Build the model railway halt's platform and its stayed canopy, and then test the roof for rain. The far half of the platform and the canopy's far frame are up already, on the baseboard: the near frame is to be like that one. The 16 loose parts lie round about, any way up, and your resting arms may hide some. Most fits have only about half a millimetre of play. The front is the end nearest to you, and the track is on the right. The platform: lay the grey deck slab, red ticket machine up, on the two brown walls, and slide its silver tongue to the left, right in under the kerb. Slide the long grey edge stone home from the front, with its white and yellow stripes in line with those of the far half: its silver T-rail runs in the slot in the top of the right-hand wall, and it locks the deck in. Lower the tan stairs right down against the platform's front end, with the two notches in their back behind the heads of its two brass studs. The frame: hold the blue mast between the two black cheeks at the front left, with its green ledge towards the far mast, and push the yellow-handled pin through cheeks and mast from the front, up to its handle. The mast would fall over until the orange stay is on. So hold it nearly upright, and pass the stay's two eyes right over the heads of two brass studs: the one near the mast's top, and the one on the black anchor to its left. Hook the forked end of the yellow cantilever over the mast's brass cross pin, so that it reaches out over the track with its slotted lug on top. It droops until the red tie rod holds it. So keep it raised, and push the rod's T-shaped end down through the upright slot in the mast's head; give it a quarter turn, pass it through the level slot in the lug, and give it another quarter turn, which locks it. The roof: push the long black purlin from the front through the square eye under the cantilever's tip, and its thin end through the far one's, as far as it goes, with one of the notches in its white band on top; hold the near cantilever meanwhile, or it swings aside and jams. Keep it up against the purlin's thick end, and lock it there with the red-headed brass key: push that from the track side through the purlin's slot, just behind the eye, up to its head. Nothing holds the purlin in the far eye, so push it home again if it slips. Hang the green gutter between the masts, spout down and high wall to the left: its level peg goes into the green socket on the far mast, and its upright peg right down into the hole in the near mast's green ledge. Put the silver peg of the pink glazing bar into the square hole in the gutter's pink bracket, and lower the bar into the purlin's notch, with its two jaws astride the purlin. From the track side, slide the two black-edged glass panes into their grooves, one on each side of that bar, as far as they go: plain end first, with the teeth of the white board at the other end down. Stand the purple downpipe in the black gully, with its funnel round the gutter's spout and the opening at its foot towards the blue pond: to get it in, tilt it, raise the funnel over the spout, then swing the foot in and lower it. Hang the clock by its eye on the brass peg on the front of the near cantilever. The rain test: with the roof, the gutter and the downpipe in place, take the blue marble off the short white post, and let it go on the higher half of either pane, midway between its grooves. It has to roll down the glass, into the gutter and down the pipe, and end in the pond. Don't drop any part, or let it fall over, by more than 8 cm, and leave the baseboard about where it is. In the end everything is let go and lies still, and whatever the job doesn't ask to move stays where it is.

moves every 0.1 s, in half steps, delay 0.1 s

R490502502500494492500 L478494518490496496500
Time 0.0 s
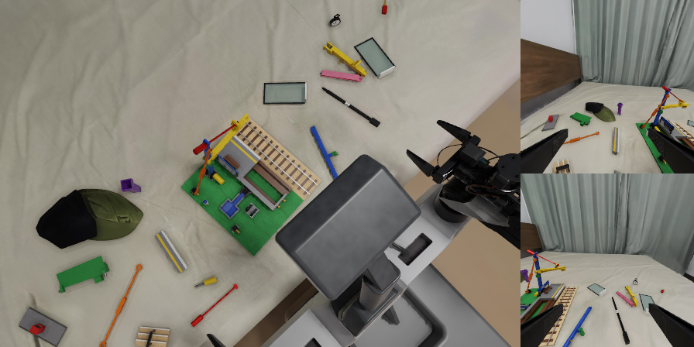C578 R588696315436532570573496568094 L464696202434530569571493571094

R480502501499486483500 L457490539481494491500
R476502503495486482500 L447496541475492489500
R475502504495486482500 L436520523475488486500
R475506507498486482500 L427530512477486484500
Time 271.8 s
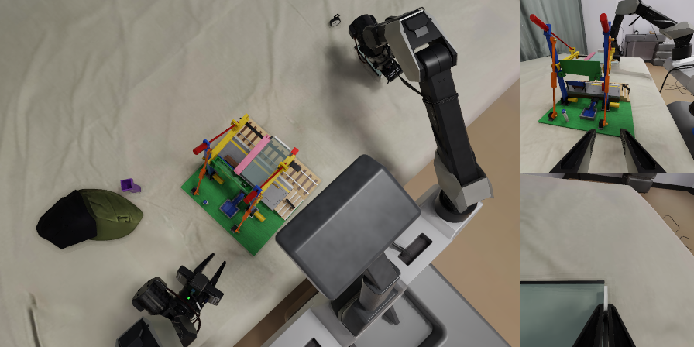C578 R593753387548586517554486417004 L473734247545554571585499447029

R438454479503462500498
R439460481503462500498
R442458480504462501498
R442456480504462501498
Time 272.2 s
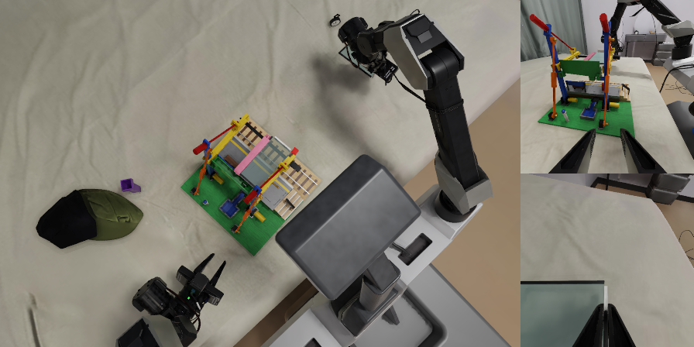C578 R582746382542586529574485435004 L473734247545554571585499447029

R442454480504462501498
R441456482504462501498
R442456480504462501498
R441458479503462503498
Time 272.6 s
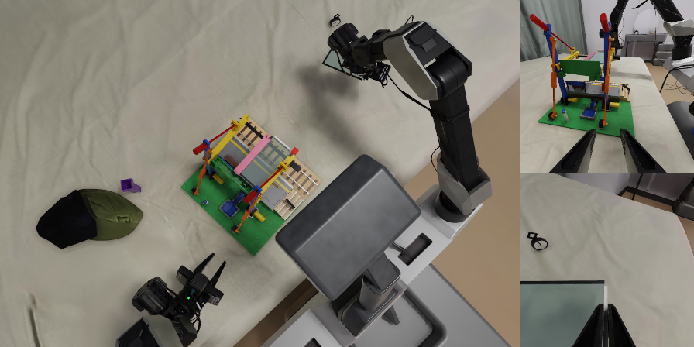C578 R572739378533586539589485457004 L473734247545554571585499447029

R441458479503462503498
R442456480504462504498
R441458479503462503498
R441458479503462503498
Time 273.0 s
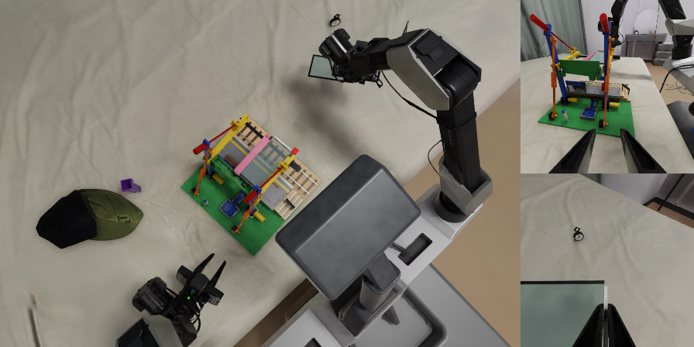C578 R561733374522586546597484483004 L473734247545554571585499447029

R441458479503462503498
R441456479504464504498
R442458478503462503498
R441458476503462503498
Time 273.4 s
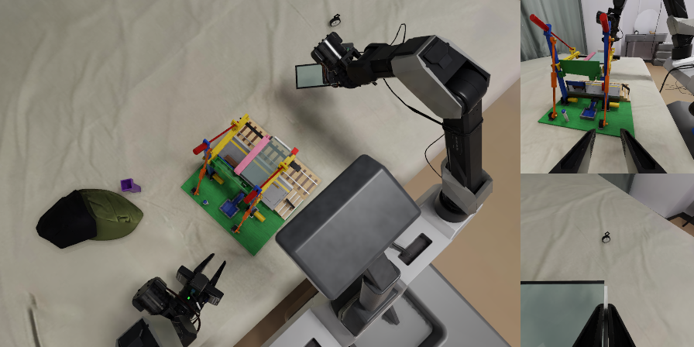C578 R550726370509586551598484511004 L473734247545554571585499447029

R442458478502464504498
R441458479502462504498
R444456479503462503498
R444458476501464501498
